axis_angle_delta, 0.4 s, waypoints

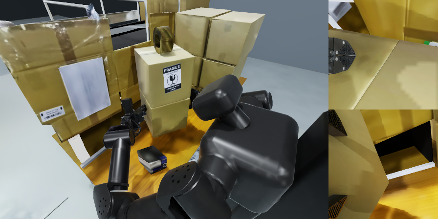R 431 -372 301, 86 7 -51, -51 29 -81, 103. L 546 -129 331, 41 -88 -26, -85 -46 23, 0. Camera -9 375 941, 46 -60 -65, -79 -61 0

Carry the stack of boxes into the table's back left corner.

right position: 1.7 6.8 2.2; rotation: 0.03 -0.18 0.98 5.5
left position: -1.2 4.8 2.1; rotation: -0.77 0.01 0.63 2.1
